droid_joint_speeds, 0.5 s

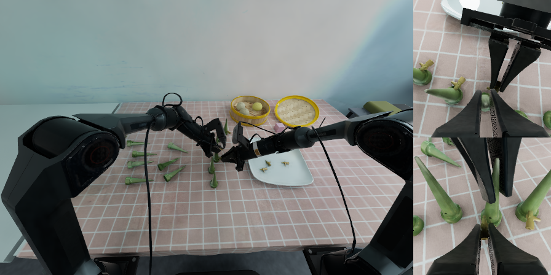R joints 16 114 -56 -91 -44 48, 345 -38 36, 18 77 -62, 97 -25 -3, 7. L joints -26 115 -80 -49 46 90, 365 -6 76, 5 -61 -79, -100 -9 0, 9. Camera 10 49 515, 69 -3 -72, -4 -100 0

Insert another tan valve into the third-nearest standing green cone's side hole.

[0.00, 0.00, 0.00, 0.00, 0.00, -0.01, 1.00, 0.00, 0.00, 0.00, 0.01, 0.00, -0.02, 1.00]
